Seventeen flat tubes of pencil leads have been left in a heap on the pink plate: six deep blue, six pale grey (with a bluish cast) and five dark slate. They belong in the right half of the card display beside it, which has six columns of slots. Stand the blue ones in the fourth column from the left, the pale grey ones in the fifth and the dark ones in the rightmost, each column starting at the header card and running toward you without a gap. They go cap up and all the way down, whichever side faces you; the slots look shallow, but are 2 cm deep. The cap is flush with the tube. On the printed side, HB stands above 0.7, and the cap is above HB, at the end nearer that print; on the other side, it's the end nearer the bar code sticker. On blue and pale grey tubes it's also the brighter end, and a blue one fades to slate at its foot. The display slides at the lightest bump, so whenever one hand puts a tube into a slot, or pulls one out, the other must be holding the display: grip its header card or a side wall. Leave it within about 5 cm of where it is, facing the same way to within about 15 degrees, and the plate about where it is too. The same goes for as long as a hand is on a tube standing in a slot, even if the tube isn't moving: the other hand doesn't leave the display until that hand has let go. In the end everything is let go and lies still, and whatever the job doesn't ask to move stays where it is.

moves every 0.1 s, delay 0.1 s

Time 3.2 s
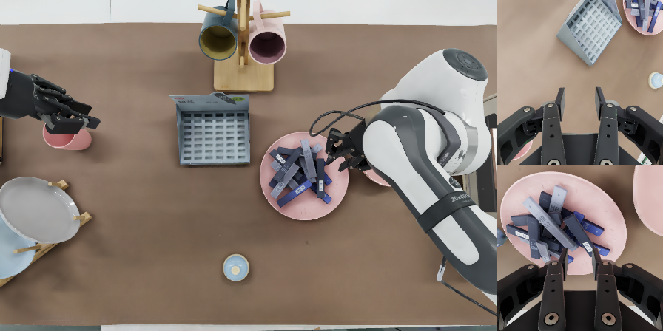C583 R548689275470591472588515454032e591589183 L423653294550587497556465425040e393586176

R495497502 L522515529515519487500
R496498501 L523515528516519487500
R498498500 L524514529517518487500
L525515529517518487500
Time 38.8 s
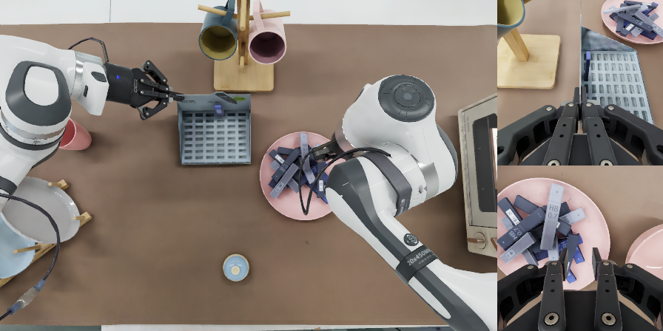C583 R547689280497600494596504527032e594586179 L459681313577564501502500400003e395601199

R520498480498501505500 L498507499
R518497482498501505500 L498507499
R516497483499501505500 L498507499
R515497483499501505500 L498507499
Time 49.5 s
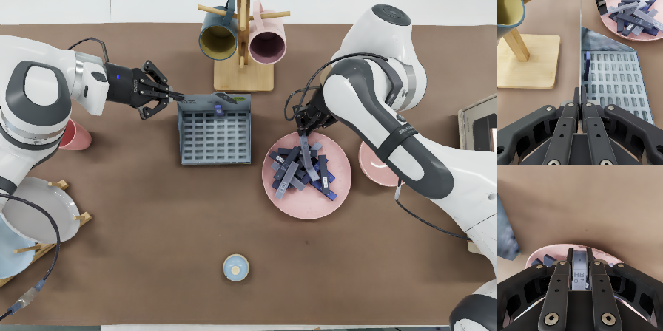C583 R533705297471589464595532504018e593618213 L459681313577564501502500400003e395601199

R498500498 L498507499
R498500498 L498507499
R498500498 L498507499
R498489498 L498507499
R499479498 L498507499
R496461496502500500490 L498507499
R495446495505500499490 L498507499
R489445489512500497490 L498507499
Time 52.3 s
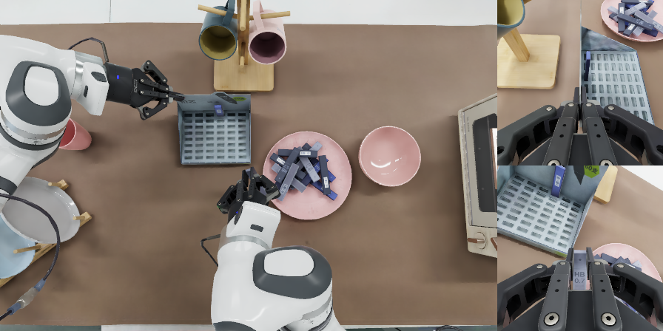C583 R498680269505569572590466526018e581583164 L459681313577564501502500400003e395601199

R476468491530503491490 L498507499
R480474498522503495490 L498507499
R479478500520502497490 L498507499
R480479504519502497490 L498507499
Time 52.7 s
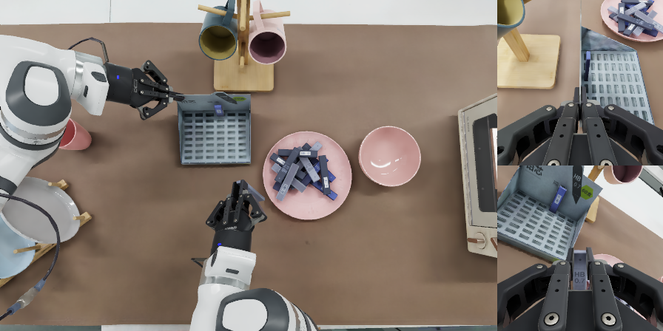C583 R493676263512549586585451517018e578583163 L459681313577564501502500400003e395601199

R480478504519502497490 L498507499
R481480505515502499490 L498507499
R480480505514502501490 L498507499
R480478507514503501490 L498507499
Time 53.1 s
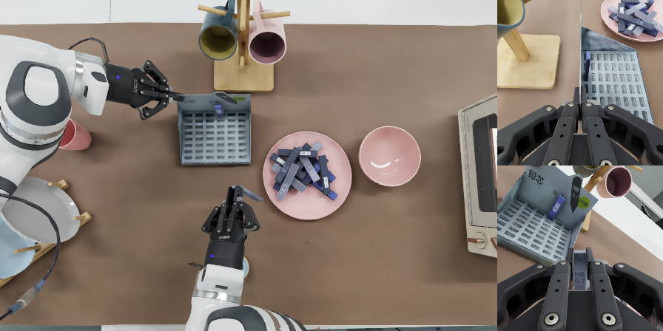C583 R491675261514537592582443511018e574585164 L459681313577564501502500400003e395601199

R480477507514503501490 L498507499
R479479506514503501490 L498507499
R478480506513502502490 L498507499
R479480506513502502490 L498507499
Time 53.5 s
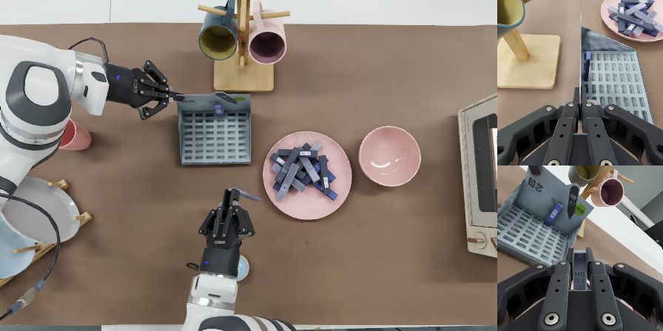C583 R489674259515529594579439506018e572586166 L459681313577564501502500400003e395601199

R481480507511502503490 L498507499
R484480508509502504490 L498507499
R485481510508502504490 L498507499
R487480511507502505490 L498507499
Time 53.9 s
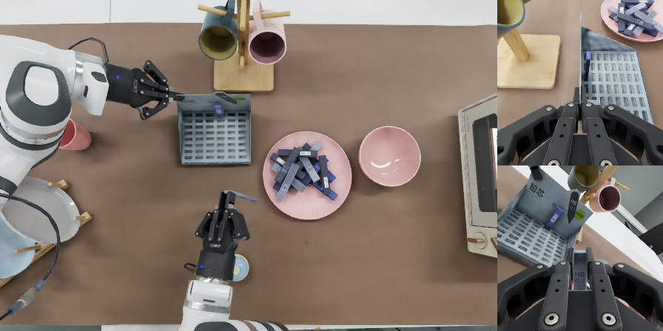C583 R487674258515524596578437503018e569587167 L459681313577564501502500400003e395601199

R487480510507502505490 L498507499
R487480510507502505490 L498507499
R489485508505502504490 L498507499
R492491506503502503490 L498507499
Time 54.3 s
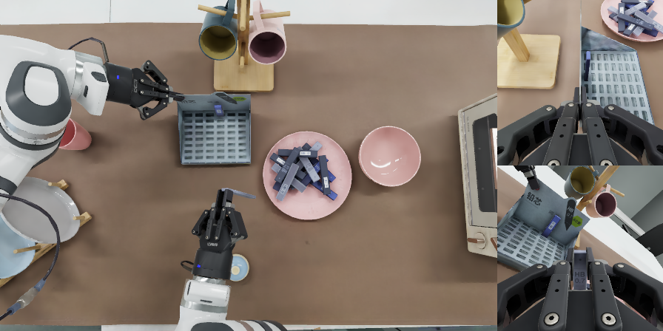C583 R485670259516521597579439500018e569588168 L459681313577564501502500400003e395601199

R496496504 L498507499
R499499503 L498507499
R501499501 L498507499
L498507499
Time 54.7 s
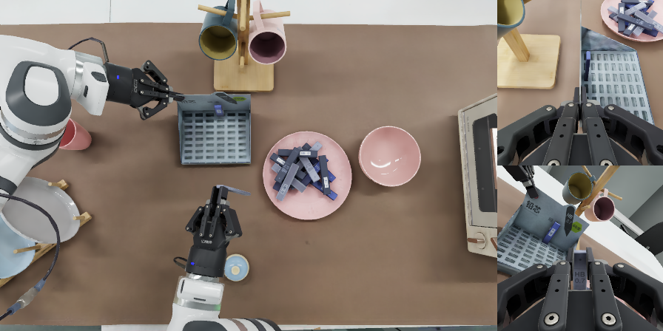C583 R483669261517519597581441498018e567589169 L459681313577564501502500400003e395601199

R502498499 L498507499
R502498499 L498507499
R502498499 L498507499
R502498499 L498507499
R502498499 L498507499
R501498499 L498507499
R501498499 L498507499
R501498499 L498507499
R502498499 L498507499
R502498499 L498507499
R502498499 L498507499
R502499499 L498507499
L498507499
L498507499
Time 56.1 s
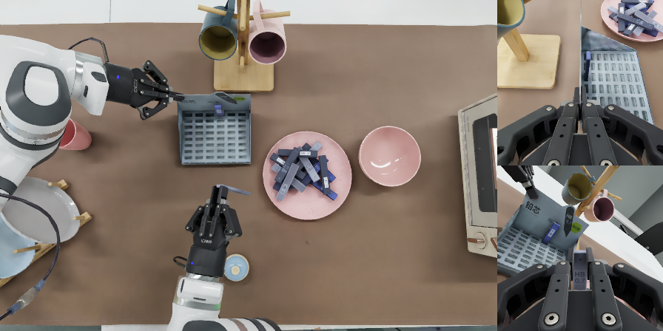C583 R483669261517519597581441498018e567589169 L459681313577564501502500400003e395601199

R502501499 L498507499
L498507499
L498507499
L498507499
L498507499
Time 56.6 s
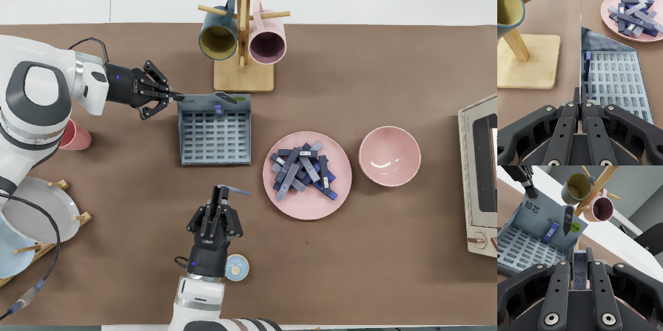C583 R484669261517519597580440497018e567589169 L459681313577564501502500400003e395601199

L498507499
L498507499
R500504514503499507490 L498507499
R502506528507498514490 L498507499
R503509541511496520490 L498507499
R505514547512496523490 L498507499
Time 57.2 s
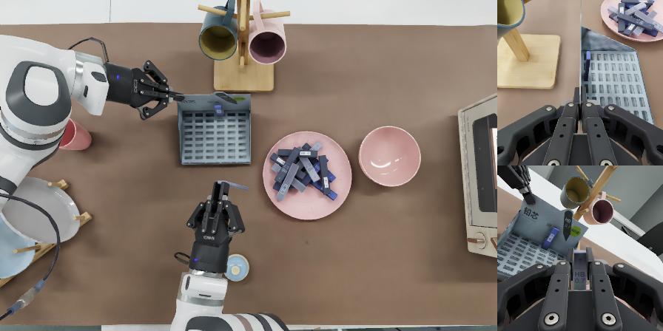C583 R484668264514515598585447496018e568589169 L459681313577564501502500400003e395601199

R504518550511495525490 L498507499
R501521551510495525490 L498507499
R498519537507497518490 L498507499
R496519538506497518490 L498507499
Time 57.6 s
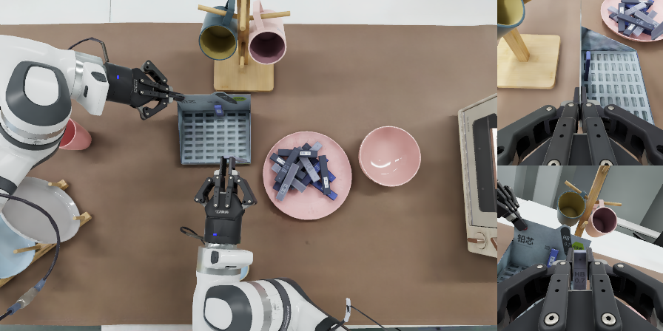C583 R488670278506505600595468495018e568591174 L459681313577564501502500400003e395601199

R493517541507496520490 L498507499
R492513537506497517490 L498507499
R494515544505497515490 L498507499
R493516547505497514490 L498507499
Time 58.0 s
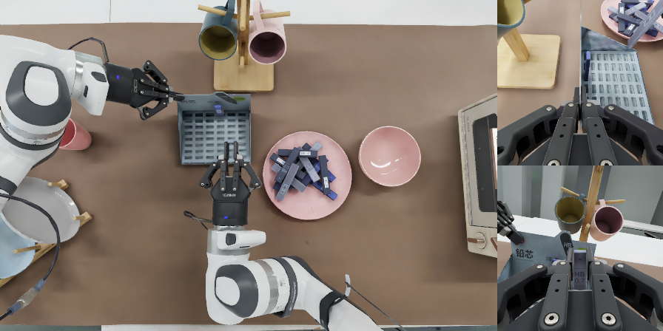C583 R489672286502499600599484498018e567594179 L459681313577564501502500400003e395601199

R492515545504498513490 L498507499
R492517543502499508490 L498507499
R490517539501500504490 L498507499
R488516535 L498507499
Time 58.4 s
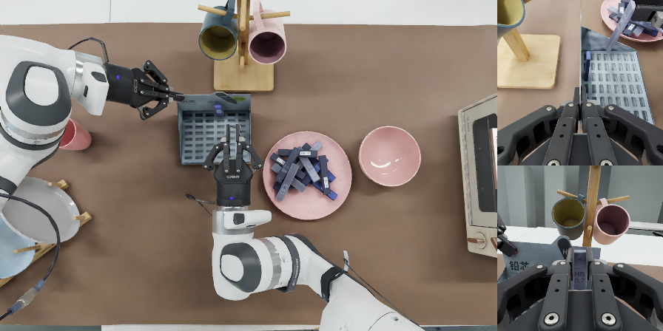C583 R490674296499494600600493500018e567598184 L459681313577564501502500400003e395601199

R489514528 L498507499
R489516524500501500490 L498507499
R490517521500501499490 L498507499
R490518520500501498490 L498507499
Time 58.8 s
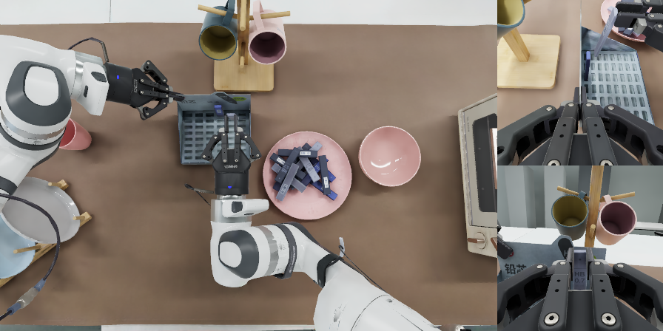C583 R488676301500494600600493500018e565601188 L459681313577564501502500400003e395601199

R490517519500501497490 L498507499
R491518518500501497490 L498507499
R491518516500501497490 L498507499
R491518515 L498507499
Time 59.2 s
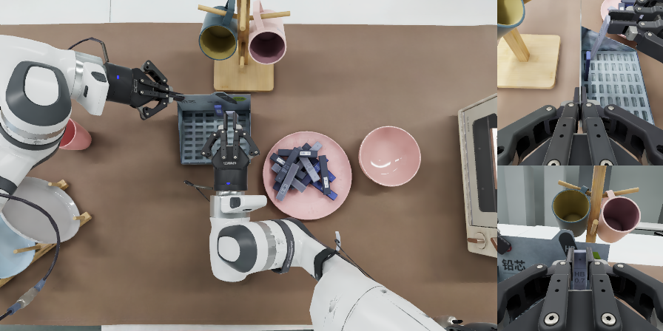C583 R488678303500494600600492500018e564603190 L459681313577564501502500400003e395601199

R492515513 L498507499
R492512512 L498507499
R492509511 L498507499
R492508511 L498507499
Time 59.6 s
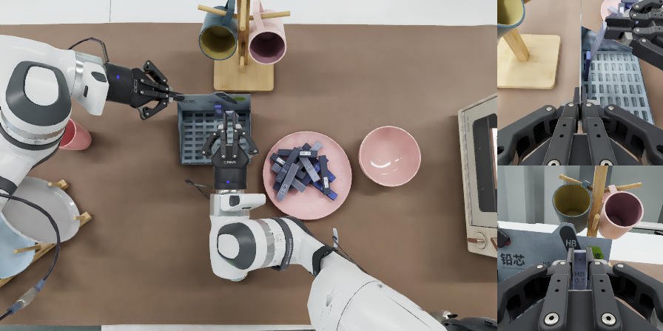C583 R488680304500495600600491500017e564604191 L459681313577564501502500400003e395601199

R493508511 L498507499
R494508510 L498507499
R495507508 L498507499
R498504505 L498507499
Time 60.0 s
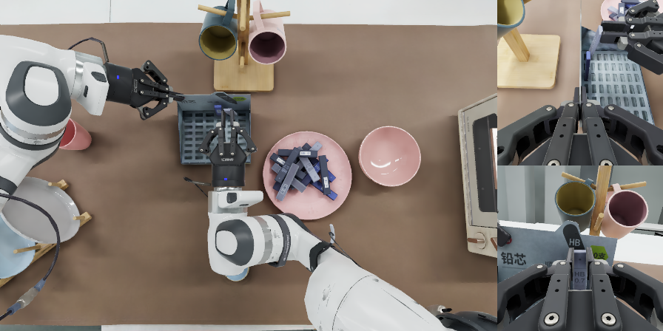C583 R486682306500495600599490500018e563606192 L459681313577564501502500400003e395601199

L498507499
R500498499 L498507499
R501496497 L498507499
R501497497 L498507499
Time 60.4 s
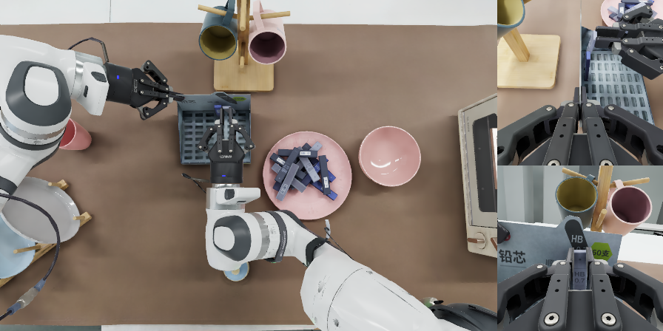C583 R485683307500494600599490499017e562608194 L459681313577564501502500400003e395601199

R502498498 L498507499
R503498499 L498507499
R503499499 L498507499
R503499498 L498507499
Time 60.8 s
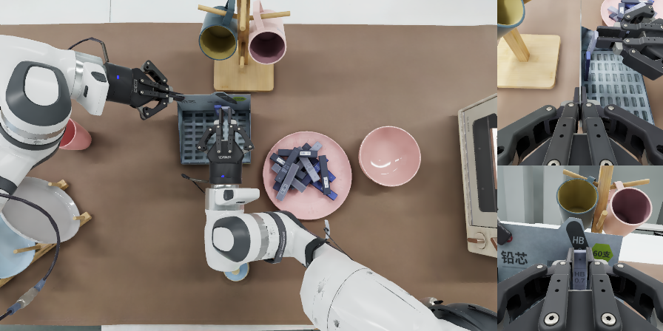C583 R485683307501494600599490499017e562608194 L459681313577564501502500400003e395601199

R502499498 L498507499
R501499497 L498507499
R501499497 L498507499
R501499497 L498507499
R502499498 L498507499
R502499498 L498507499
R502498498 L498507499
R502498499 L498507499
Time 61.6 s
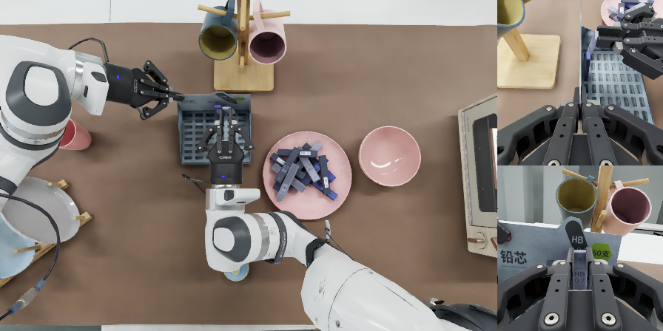C583 R485683307500494600599490499017e562608194 L459681313577564501502500400003e395601199

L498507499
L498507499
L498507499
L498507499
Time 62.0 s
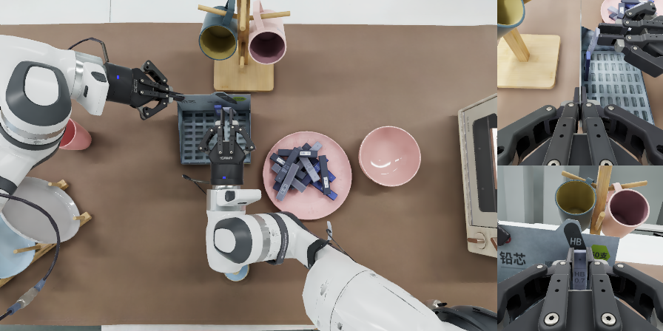C583 R486682306500494600599489499017e563607193 L459681313577564501502500400003e395601199

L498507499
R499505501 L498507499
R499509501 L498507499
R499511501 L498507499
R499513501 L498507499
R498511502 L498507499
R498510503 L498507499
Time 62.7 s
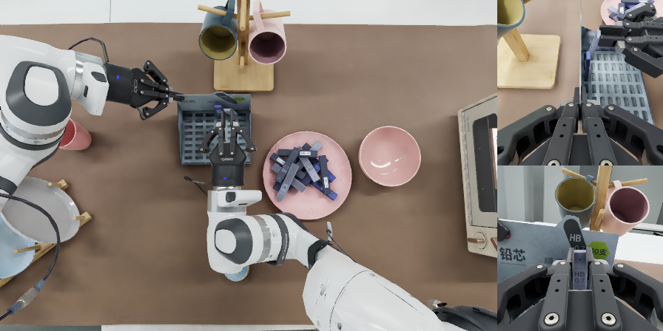C583 R486683306500495600599489499017e563607194 L459681313577564501502500400003e395601199

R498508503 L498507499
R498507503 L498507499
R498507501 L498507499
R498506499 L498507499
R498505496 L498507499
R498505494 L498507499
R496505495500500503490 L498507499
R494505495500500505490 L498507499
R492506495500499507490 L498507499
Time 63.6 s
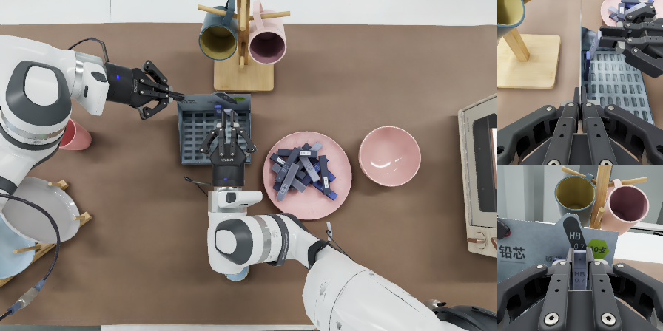C583 R486684305500495600599489499017e563607194 L459681313577564501502500400003e395601199

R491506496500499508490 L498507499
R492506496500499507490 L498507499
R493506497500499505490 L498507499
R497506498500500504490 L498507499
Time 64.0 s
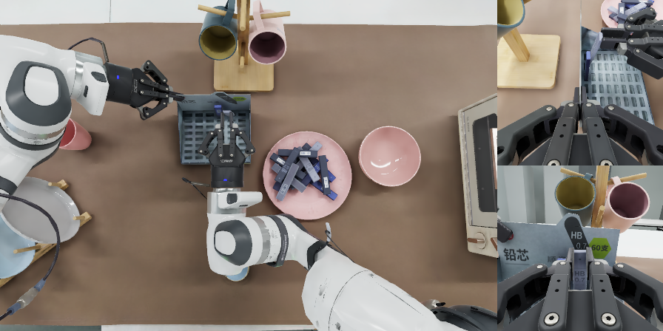C583 R486684305500495600600495500017e563608194 L459681313577564501502500400003e395601199

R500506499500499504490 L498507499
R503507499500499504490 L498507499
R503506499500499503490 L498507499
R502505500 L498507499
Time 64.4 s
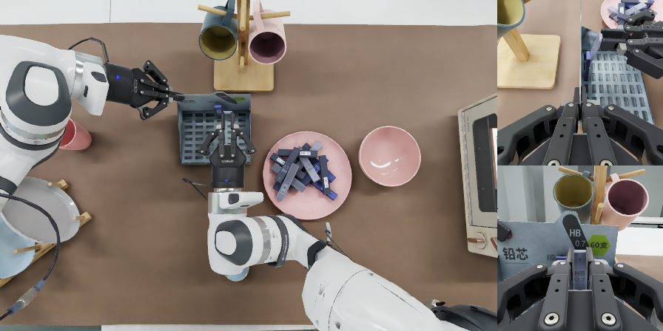C583 R486685305500495600600497500017e563608194 L459681313577564501502500400003e395601199

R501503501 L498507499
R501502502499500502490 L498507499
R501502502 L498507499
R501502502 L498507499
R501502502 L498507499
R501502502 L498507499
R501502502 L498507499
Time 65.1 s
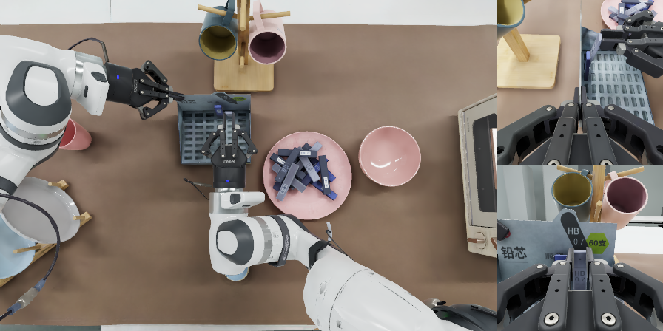C583 R487686305500495600600498500017e563608194 L459681313577564501502500400003e395601199

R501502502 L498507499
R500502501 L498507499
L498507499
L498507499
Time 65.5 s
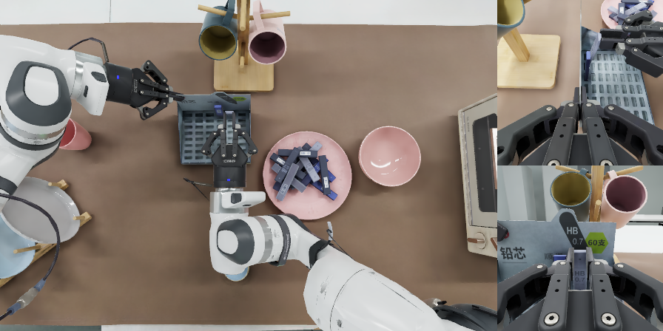C583 R487686305500495600600499500017e563608194 L459681313577564501502500400003e395601199

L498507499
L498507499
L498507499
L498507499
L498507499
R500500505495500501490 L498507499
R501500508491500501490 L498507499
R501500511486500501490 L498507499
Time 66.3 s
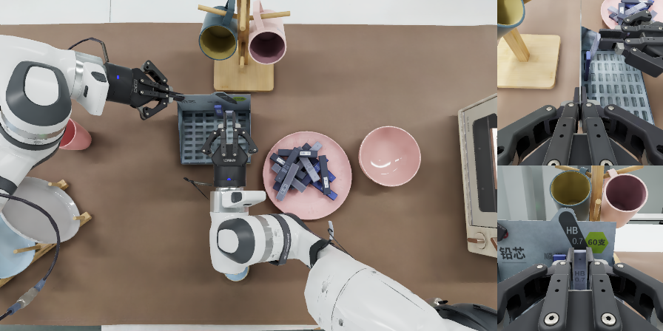C583 R487686306499497600600500501017e564607194 L459681313577564501502500400003e395601199

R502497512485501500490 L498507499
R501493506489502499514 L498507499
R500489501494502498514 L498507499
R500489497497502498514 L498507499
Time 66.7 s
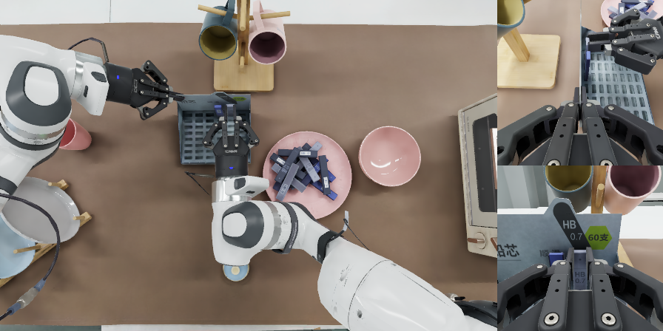C583 R487688310497510599600502503020e567607196 L459681313577564501502500400003e395601199

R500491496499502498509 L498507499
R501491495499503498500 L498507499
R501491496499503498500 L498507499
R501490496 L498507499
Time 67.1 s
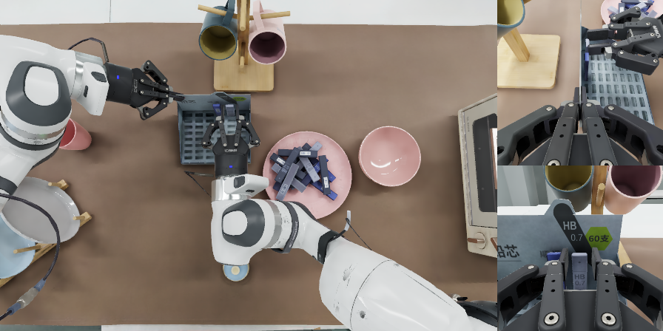C583 R487688310498512599600501502032e568606195 L459681313577564501502500400003e395601199

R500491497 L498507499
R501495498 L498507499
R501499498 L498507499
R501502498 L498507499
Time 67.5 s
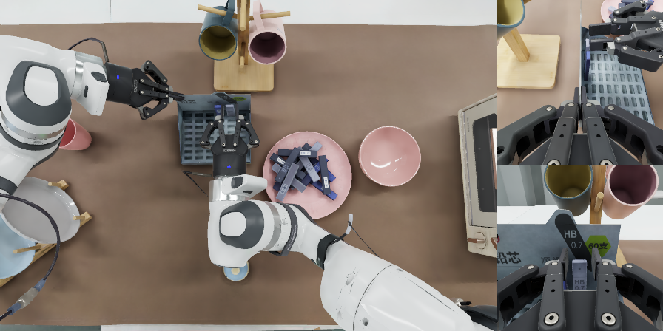C583 R487685310499512599600501501032e568605194 L459681313577564501502500400003e395601199

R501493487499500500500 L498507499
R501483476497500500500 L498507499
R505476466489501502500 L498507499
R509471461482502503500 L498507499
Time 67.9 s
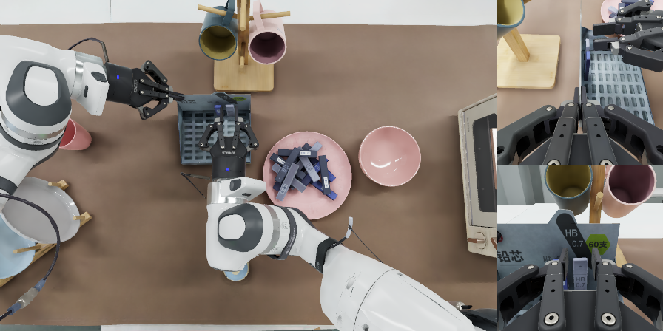C583 R487684307501515599600501499032e568603192 L459681313577564501502500400003e395601199

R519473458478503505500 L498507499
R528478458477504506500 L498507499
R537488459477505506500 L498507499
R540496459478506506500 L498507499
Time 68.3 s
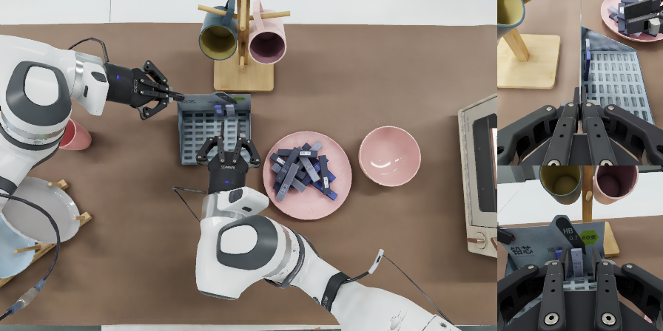C583 R489677295504538593600506493032e574593183 L459681313577564501502500400003e395601199

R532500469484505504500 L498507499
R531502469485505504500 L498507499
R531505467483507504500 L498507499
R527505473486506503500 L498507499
